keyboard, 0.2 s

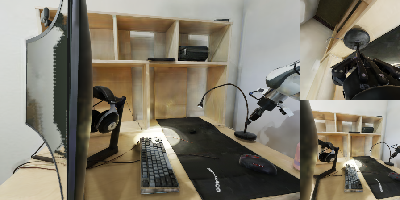R 591 261 761, -40 86 32, -63 -1 -78, 11. Camera 375, 0 16 99, 100 0 0

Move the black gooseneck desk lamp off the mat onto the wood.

> f9 s1 x11
